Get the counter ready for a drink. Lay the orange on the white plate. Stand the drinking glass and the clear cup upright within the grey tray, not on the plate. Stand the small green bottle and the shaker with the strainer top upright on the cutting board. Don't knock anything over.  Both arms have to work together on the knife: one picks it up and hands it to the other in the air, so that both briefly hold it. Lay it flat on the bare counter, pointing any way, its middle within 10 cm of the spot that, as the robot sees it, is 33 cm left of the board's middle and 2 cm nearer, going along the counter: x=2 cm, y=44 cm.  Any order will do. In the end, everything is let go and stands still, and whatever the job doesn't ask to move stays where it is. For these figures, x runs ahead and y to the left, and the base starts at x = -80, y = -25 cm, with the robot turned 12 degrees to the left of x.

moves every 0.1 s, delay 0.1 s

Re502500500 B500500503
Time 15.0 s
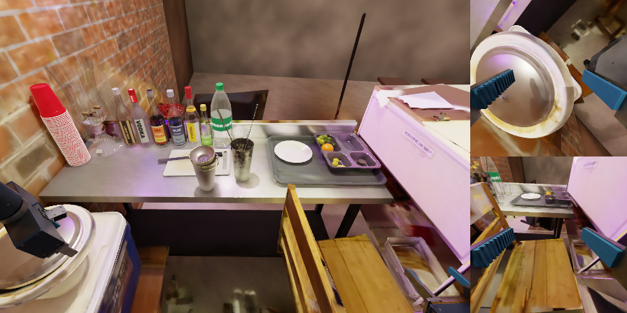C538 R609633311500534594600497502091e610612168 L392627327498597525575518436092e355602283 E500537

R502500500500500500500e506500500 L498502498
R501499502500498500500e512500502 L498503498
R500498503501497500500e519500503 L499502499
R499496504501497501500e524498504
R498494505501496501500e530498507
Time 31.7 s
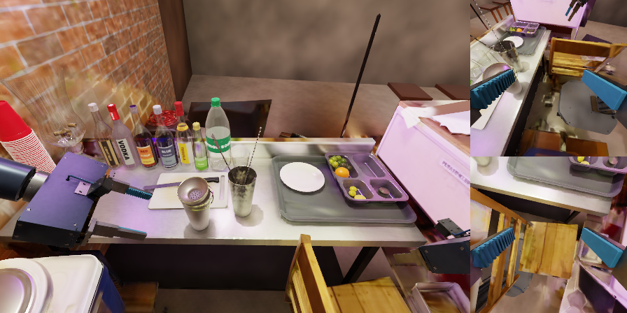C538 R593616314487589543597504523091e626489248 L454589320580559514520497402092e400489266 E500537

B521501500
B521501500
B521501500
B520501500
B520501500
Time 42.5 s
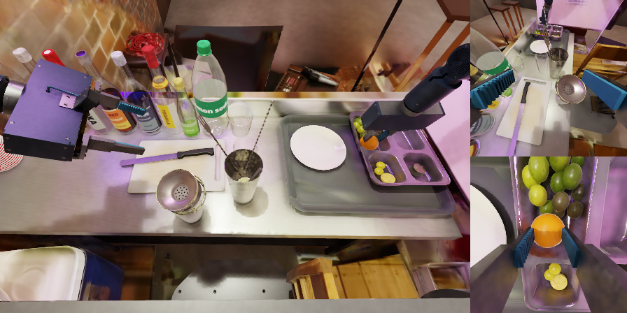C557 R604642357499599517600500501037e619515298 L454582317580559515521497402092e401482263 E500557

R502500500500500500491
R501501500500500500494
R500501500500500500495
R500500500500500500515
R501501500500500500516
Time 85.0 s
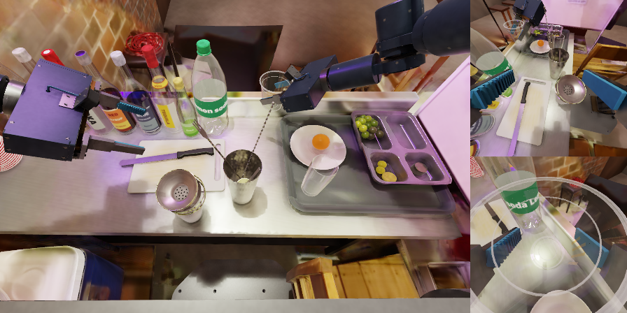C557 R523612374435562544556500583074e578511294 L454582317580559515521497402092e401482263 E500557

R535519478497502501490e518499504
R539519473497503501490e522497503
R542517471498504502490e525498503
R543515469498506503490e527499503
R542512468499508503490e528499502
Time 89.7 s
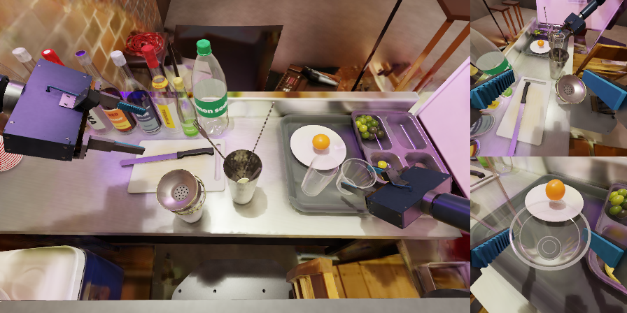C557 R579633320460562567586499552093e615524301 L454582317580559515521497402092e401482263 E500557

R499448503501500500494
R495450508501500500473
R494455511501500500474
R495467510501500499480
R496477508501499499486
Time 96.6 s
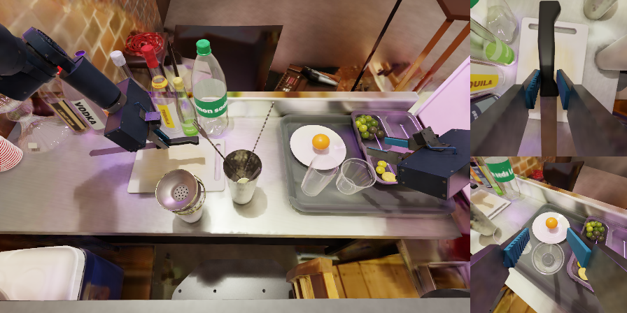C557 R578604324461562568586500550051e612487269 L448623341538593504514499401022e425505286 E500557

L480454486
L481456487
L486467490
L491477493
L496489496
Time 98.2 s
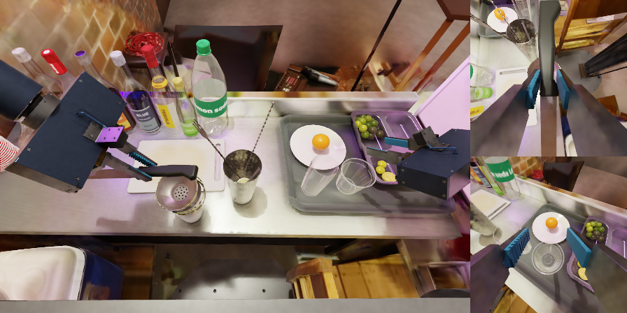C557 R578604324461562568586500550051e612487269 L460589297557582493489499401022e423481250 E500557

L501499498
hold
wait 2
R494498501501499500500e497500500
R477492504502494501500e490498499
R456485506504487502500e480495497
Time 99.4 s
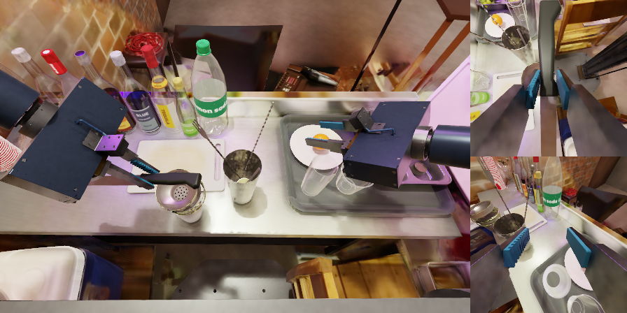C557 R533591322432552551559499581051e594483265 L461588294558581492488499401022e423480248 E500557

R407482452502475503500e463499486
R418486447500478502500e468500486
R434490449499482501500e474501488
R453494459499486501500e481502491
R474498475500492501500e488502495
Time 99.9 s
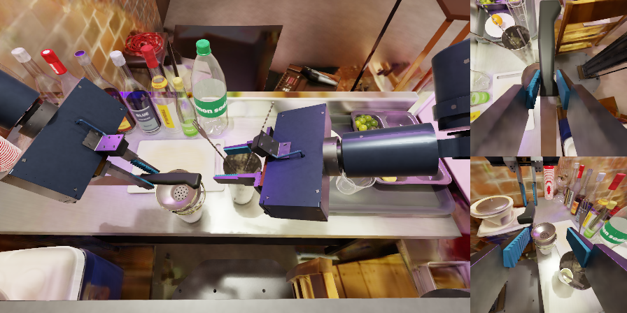C557 R490582296414548519522500598051e578482258 L461588294558581492488499401022e423480248 E500557

R491499490e496501498
R499500498
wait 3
R495503501
R491505501
R491505500
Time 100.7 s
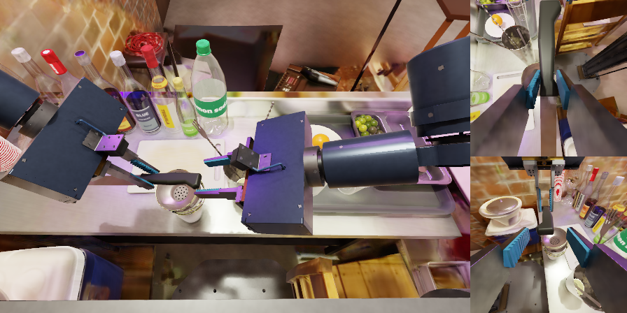C557 R484582292413547515517500598051e574483257 L461588294558581492488499401022e423480248 E500557

R492505500
R496504500
R497503501
R495503501
R494504500
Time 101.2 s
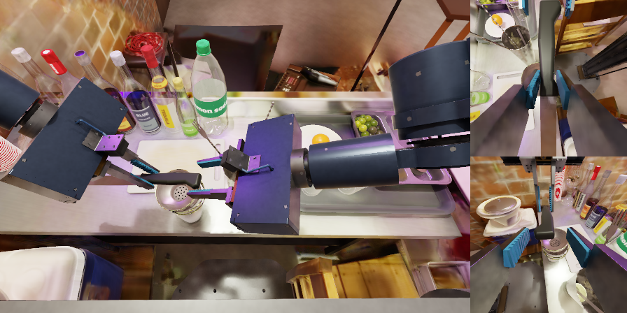C557 R481584293413547515517500598051e571485258 L461588294558581492488499401022e423480248 E500557

R494504500
R495503500
R496503500
R497503500
R497503500
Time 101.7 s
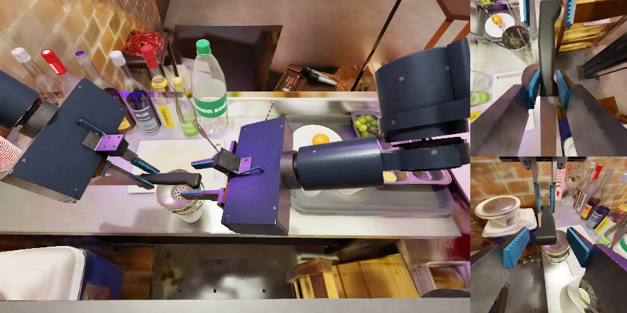C557 R478585293413547515517500598051e568486259 L461588294558581492488499401022e423480248 E500557

R497502500
R498502500
R498502500
R497502500
R498502500e503501506
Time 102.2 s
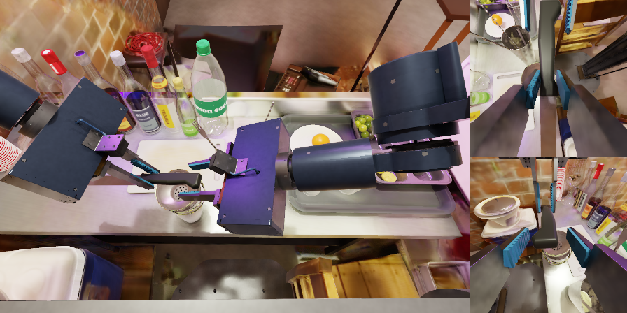C557 R477586293413547515517500598051e567487259 L461588294558581492488499401022e423480248 E500557

R498502500e504501507
R498502500
R498501500
R498502500
R498502500
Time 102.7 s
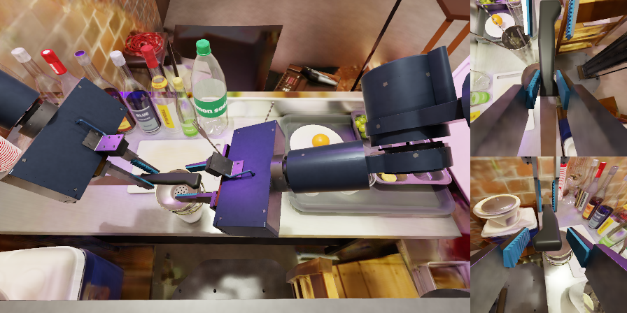C557 R475587292413548515517500599051e567488261 L461588294558581492488499401022e423480248 E500557

R498502500
R498501500
R498502500
R498502500e504502507
R499501500500500500460e505501506
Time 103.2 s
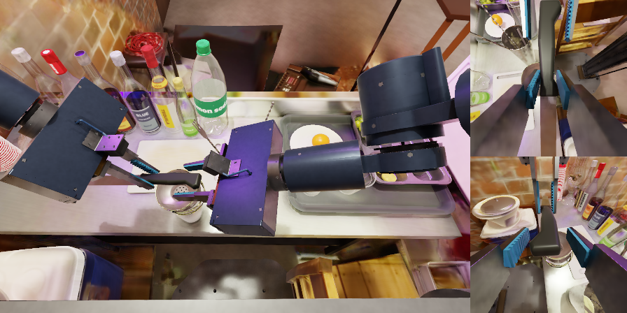C557 R474588293413548515517500599051e566488262 L461588294558581492488499401022e423480248 E500557

R500501500500500500460
R500500500500500500468
R500500500500500500479
R500501500500500500479
R500501500500500500479
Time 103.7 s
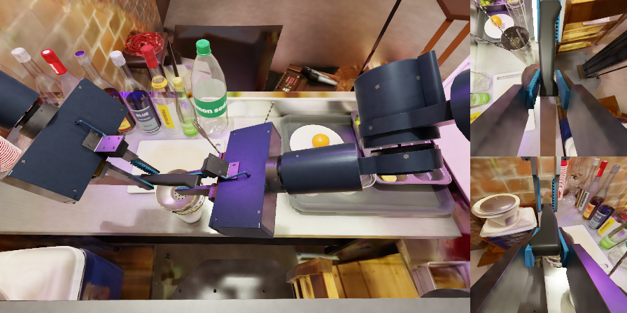C557 R474588292414548515517499599022e567488263 L461588294558581492487500401022e423480248 E500557

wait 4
L500500500500500500526
L500500500500500500526
L500501500500501500515
hold
hold
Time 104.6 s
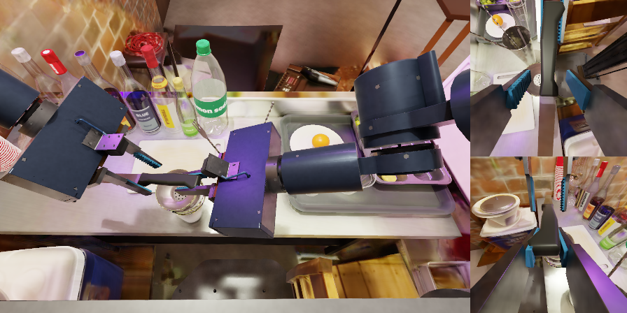C557 R474588292414548515517499599022e567488263 L461588295558581493488499401047e423480248 E500557

hold
L500501500
L500502500
L500503500
L501503500
L501503500
L500503500
L500503500
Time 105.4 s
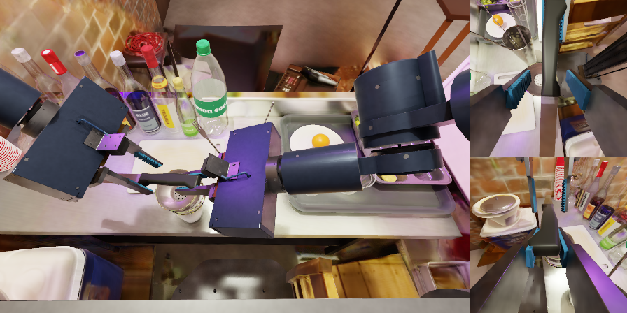C557 R474588292414548515517499599022e567489263 L461589295558581493488500401047e424480248 E500557

L501503500
L501502500
hold
hold
hold
L500501500500500500460
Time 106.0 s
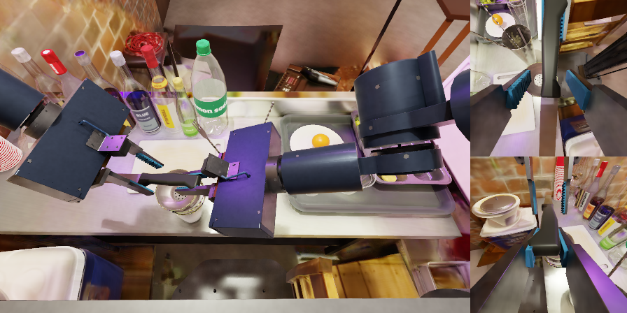C557 R474588292414548515517499599022e567489263 L462589295558581493488500401047e424480249 E500557

L500501500500500500460
L500500500500500500472
L500500500500500500479
L500500500500500500479
L500500500500500500479
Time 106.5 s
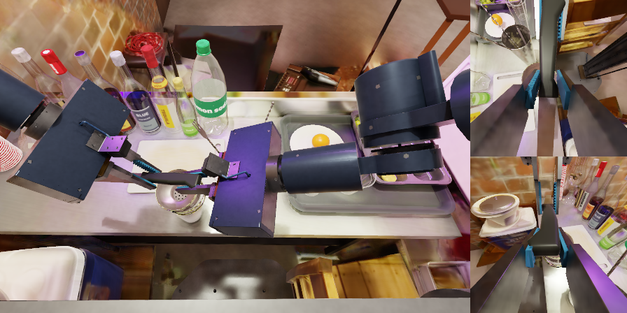C557 R474588293414548515517499599022e567489263 L462589295558581493488500401022e424480249 E500557

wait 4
R500500500500500500525
R500500500500500500525
R500500500500500500516
hold
hold
hold
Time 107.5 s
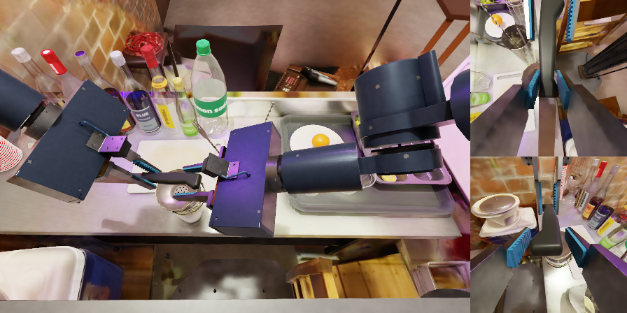C557 R474588293414548515517499599046e568488262 L462589295558581493487500401022e424480249 E500557

R506490499
R511479497
R519467498
R526459497
R535463499501500500521
R541469500501500500521
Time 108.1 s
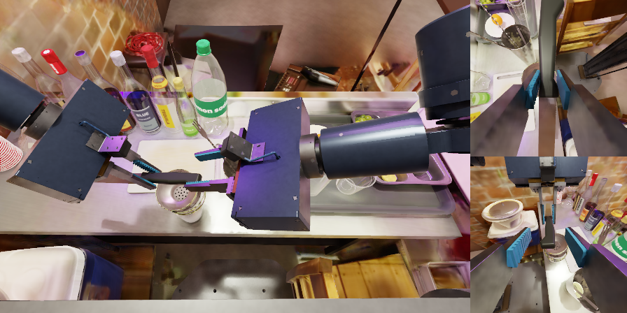C557 R484573291413548515517500599054e584480256 L462589295558581493487500401022e424480249 E500557

R541472500501500500522
R540474500501500500517
R530481501501499500510
R520486500501499500507
R510493500
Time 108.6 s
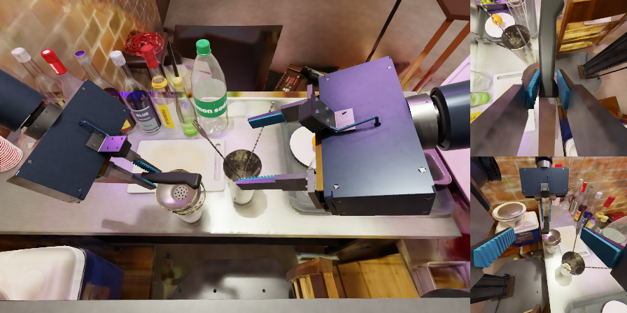C557 R503560291413548514517500599090e606475245 L462589295558581493487500401022e424481249 E500557

R502498501
hold
hold
L498501505e498501504
L493503520501498499490e492503517
L484508538502496497490e485506532
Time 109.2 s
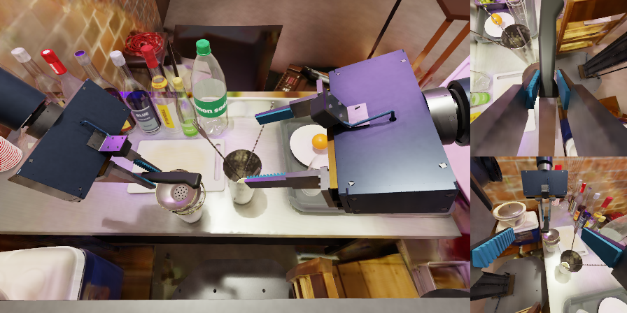C557 R504559291413548515516500599091e607475243 L461590297558581493488500401022e422481252 E500557

L472516553502494497490e478512546
L458529561502491499490e472520555
L443543562501489502490e468528559
L427557556500488505490e466538560
L415570543499489507490e465546557
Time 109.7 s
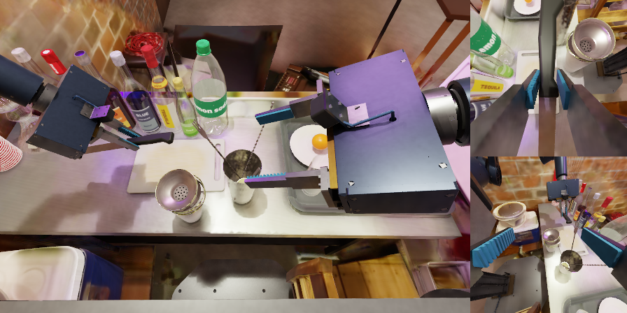C557 R504559291413548515516500599091e607475243 L438605327558581506503505400022e409492277 E500557

L409576527497490510490e466551550
L410575510495491511490e469551540
L419565497495494511490e473547530
L437550491495496509490e480537520
L463529492497498505490e488523511
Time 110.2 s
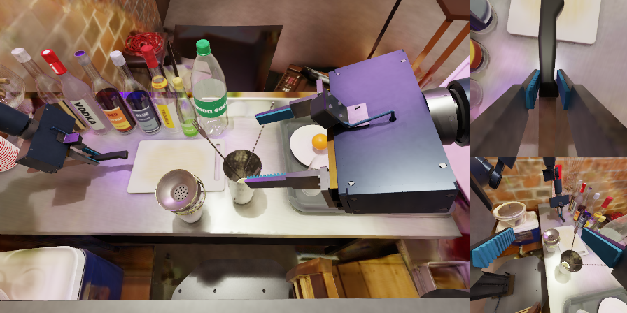C557 R504559291413548515516500599091e607475243 L392641336540591508518501402022e393515299 E500557

L487510496e496508503
L498502499
L500501500
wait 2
L499506500
L499512500
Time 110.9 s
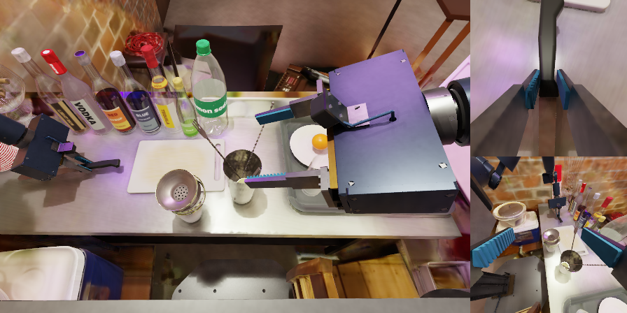C557 R504559291413548515516500599091e607475243 L385647335538592507519500402022e390521302 E500557

L500510500
L500510500499499500490
L500512500
L500508500500500500525
L500502500500500500525
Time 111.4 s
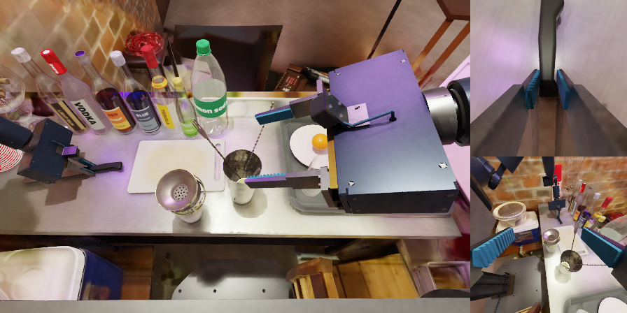C557 R504559291413548515516500599091e607475243 L385652335537592507520499402027e389524303 E500557

L500500500500500500515
hold
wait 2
L500491500
L500481500
L500471497500500500517
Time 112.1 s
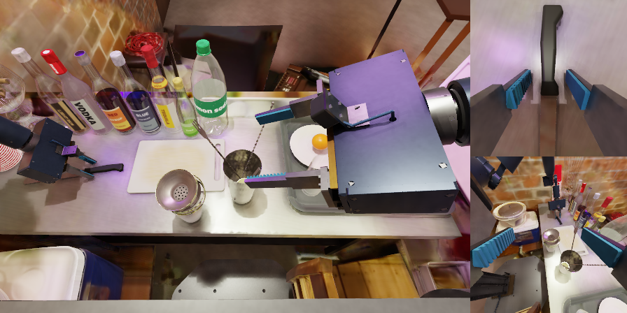C557 R504559291413548515516500599091e607475243 L385650335537592507519500402046e389523302 E500557

L500465493500500500517
L500466492500500500523
L500468492500500500520
L500477494500500500512
L500485496501500501508
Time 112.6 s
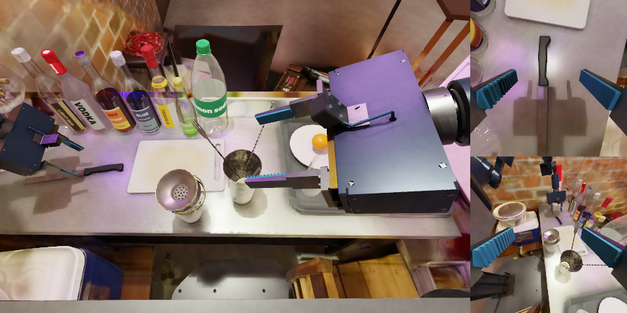C557 R504559291413548515516500599091e607475243 L385633331538592507519500402087e393511297 E500557

L500493498
L500498500
hold
hold
L506503496499501498500e499504503
L523511487497504492500e499512508
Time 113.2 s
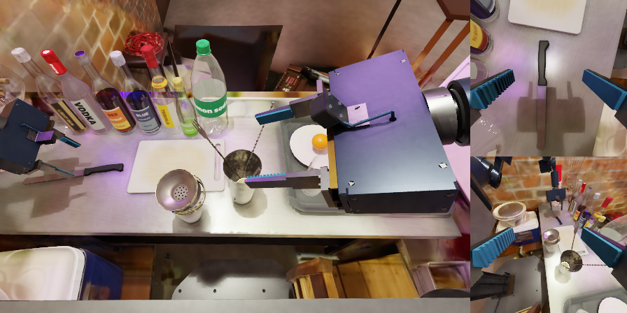C557 R504559291413548515516500599091e607475243 L386630330538592507520500402092e394509296 E500557

L544519477496507485500e500522514
L560522467496509479500e501531518
L569520462496508474500e501539520
L572514460498506472500e501545520
L569507462500503471500e502548517
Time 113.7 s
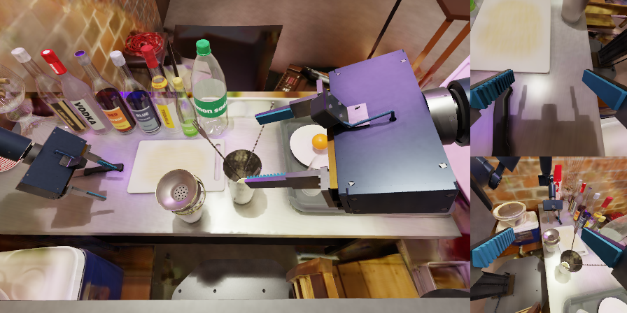C557 R504559291413548515516500599091e607475243 L414639315568573495503491400092e395523303 E500557

L562502467501499472500e502552515
L551497474503495475500e501550511
L539495481504493479500e501546507
L527496487504492483500e501540504
L517497492503492488500e500531501
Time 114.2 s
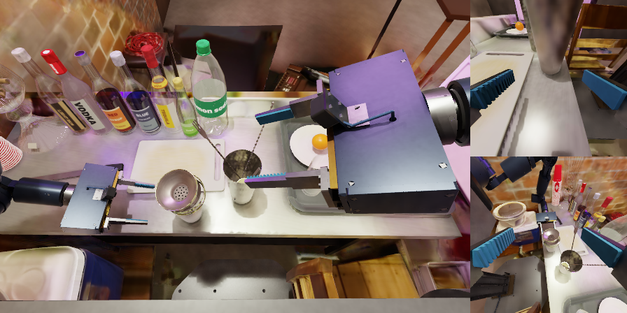C557 R504559291413548515516500599091e607475243 L443638302594534504505498400092e395547309 E500557

L509498496501495494500e500517500
L503500499e500505500
hold
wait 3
L506503500
L511505500
